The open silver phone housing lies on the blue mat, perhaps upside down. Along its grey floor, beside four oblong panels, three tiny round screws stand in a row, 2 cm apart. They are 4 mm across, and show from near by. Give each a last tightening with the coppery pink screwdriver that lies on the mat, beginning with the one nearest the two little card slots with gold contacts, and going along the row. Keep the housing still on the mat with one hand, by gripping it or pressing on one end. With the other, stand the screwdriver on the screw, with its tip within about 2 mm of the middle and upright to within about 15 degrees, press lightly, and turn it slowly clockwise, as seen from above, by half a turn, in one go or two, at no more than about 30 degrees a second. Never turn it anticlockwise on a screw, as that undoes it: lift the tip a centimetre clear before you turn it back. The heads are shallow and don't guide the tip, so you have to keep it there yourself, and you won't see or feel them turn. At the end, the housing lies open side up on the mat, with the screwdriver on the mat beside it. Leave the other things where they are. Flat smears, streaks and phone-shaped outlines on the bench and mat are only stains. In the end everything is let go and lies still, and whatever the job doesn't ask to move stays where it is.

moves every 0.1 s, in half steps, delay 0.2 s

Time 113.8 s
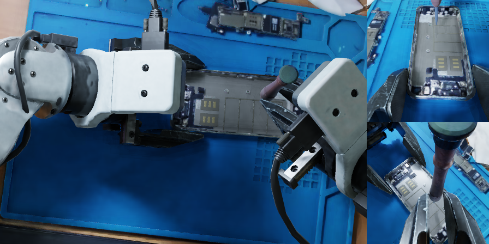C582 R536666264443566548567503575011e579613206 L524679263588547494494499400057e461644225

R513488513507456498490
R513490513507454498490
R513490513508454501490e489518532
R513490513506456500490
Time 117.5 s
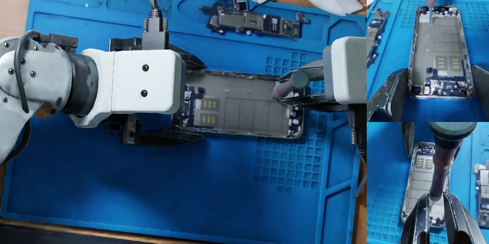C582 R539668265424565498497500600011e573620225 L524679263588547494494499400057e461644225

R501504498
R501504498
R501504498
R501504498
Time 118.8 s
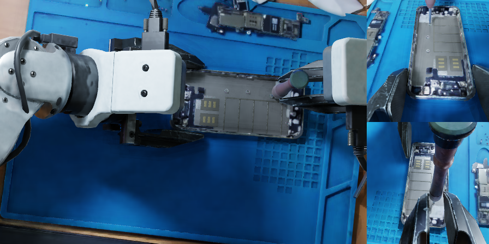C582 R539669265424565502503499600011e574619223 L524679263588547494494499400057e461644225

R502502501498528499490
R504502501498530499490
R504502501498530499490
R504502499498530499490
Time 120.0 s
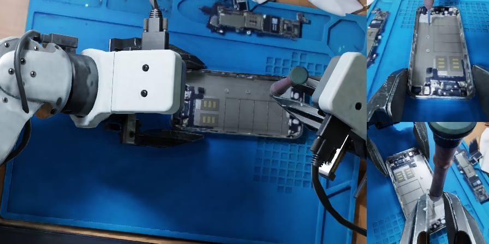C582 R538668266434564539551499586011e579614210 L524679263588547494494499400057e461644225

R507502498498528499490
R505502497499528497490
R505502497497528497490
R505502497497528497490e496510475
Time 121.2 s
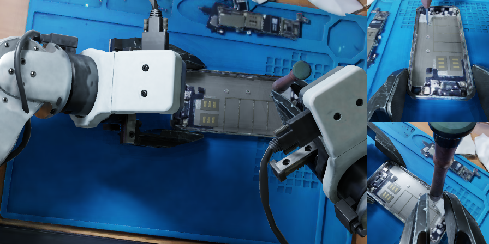C582 R539668266462564567587499550011e577617201 L524679263588547494494499400057e461644225

R501502492498528499490
R501502492498526499490
R500502494498526499490
R498502493497526501490
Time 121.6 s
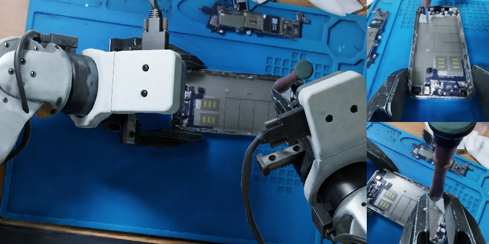C582 R539668266475564572594499534011e575620199 L524679263588547494494499400057e461644225

R498502493497526501490
R497502490497526501490
R497502490496526499490e473530487
R496502492496526499490
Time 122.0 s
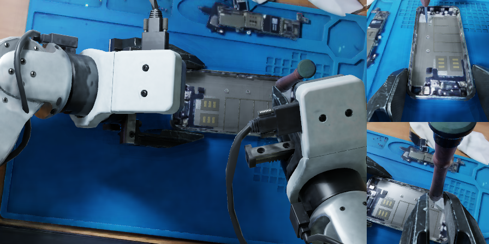C582 R540668266489564576599499515011e572625197 L524679263588547494494499400057e461644225

R496502492498524499490
R499502491498524499490
R497502490498524499490
R496502492498524499490
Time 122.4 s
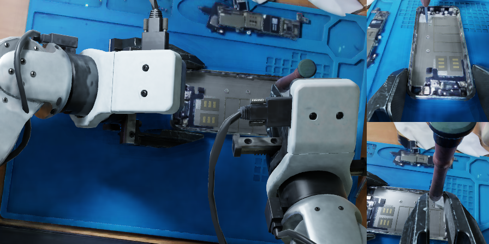C582 R540668266501564577600499500011e567630196 L524679263588547494494499400057e461644225

R496502492498524499490
R494502492498516499490
R496502492498506499490
R496502492
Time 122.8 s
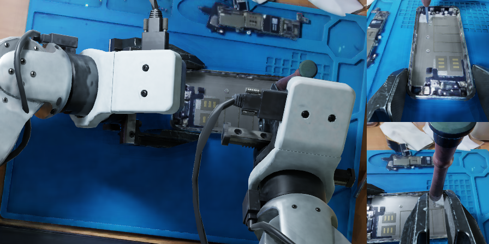C582 R540668266513564576599499484011e563634196 L524679263588547494494499400057e461644225

R494502494
R496502494
R496502494
R496502494
R497500495
R497500497
hold
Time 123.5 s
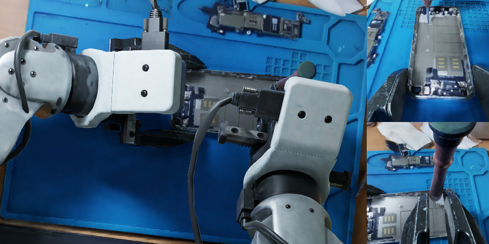C582 R540668266514564575598499482011e562634196 L524679263588547494494499400057e461644225

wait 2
R499492502
R501484504
R501474504
R504464508
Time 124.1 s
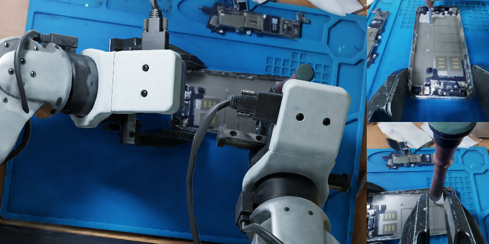C582 R539668265514565575599498483011e562634196 L524679263588547494494499400057e461644225

R502466511506486502490
R502478511506470502490
R501486511505462504490
R498486512506460506490
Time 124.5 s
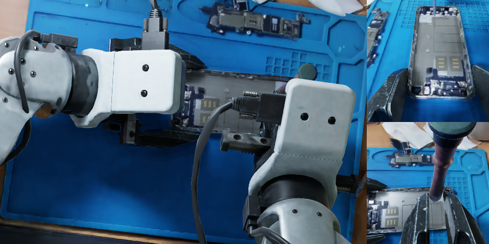C582 R540666264510567574599497489011e564632196 L524679263588547494494499400057e461644225

R499484515506460506490
R501486515508460503490
R502484518509460503490
R504484518510460501490
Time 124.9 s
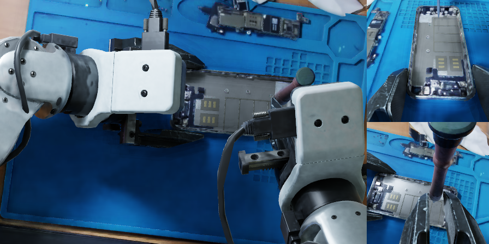C582 R539666264489568572599499516011e572624196 L524679263588547494494499400057e461644225

R506484519508460501490
R504482520508458501490
R504482520510458501490
R505480523512458502490
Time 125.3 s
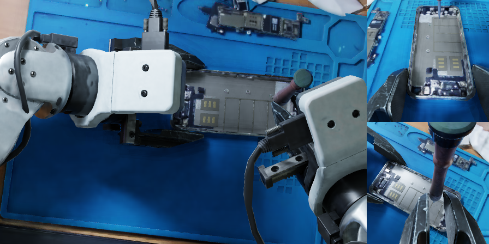C582 R539667263469568566591501541011e577617198 L524679263588547494494499400057e461644225

R505482523510458501490
R504484520510458501490
R503486516508456501490
R505486516509456499490
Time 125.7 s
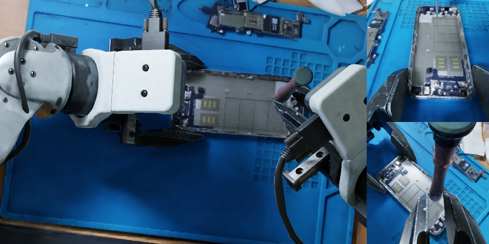C582 R538666264449567554575503566011e579614202 L524679263588547494494499400057e461644225

R505486516509456499490
R506488515509456499490
R506488515508456501490
R506488515508456501490
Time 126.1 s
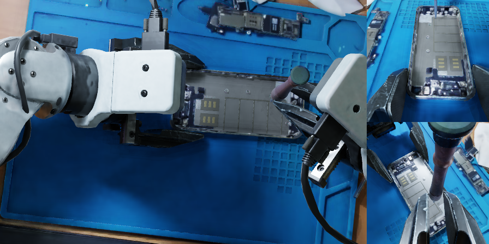C582 R538666264437566541557503582011e579613206 L524679263588547494494499400057e461644225

R506488515506458500490
R506490513507458498490
R506490513506456500490
R507490511508456501490
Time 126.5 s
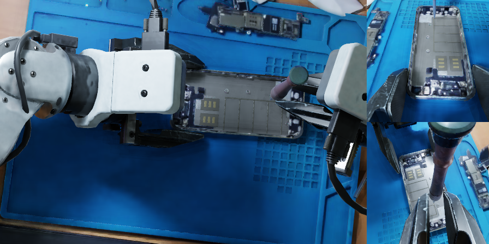C582 R538666264428566522533503595011e578615213 L524679263588547494494499400057e461644225

R509490511508456501490
R509490511506458500490
R508488513507474498490
R509490511507488498490
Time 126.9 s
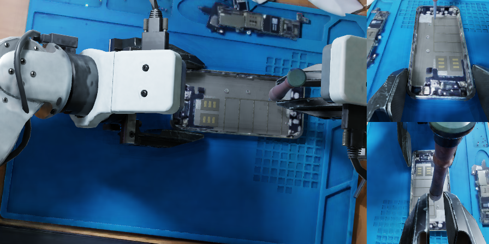C582 R537666264423564499502504600011e575619221 L524679263588547494494499400057e461644225

R506488513508498501490
R505486516508500501490
R502484518510500501490
R502484518508500501490
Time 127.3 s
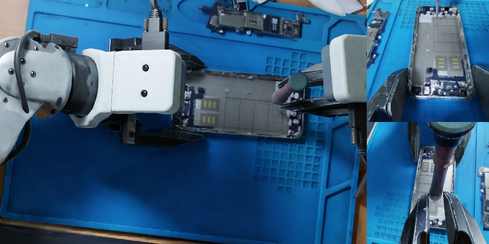C582 R538667263424565495497505600011e573620223 L524679263588547494494499400057e461644225

R502484518508500501490
R502490511
R502494507
R501496504
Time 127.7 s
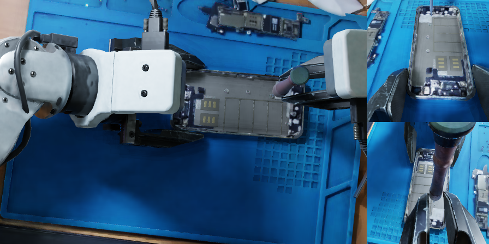C582 R538665265424565496496501600011e573619224 L524679263588547494494499400057e461644225

hold
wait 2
R500506500
R500512500
R500516500
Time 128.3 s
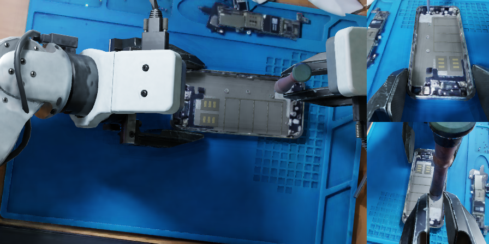C582 R539665266424565497496501600011e573619224 L524679263588547494494499400057e461644225

R499518497
R497520495
R498516493
R501514492
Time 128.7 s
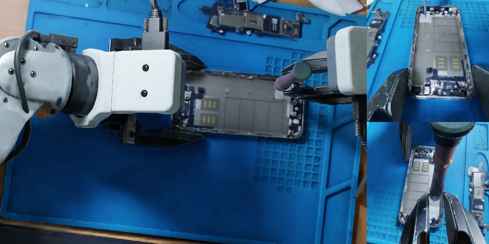C582 R539667266424565498497500600011e572620225 L524679263588547494494499400057e461644225

R501514490
R499512489e501494503
R499510491e503494503
R496506492
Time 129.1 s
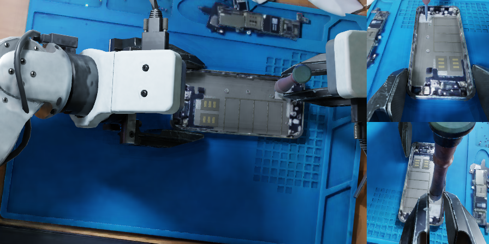C582 R539668266424565498497500600011e572621225 L524679263588547494494499400057e461644225

R497504495
R497504495
R497504495
R499504496
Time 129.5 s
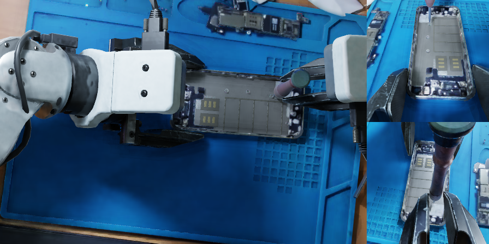C582 R539668265424565497496500600011e572620225 L524679263588547494494499400057e461644225

R499504496
R499502496
R501502498
R501502498
hold
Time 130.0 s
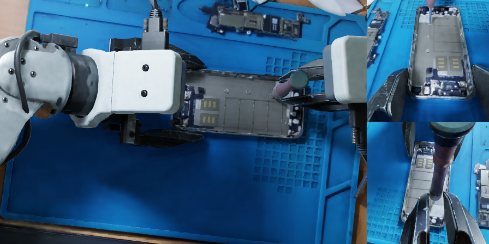C582 R539668265424565497496500600011e572620225 L524679263588547494494499400057e461644225

R500502500500512500490
R502502501499520502490
R502502501497526501490
R501502503498528499490
R502502501498528499490
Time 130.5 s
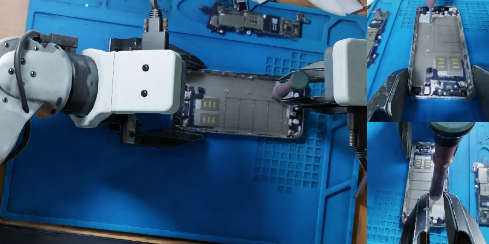C582 R539668265424564502503500600011e574619223 L524679263588547494494499400057e461644225

R502502501498528499490
R502502501498530499490
R502502501498530499490
R502502501499530497490
